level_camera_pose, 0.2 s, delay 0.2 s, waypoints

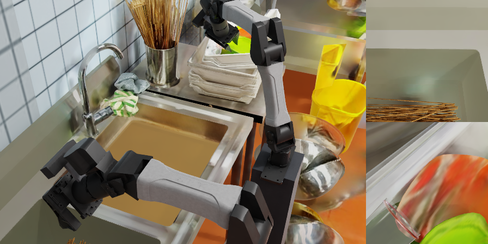R 190 828 1521, 20 78 59, 64 -56 53, 34. L -246 789 670, -70 65 31, 40 0 92, 72. Camera 1287, 0 62 79, 100 0 0
R548707630520578559564444553034 L438697418430565531540500592072

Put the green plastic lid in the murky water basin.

R547707631518578560563444554034
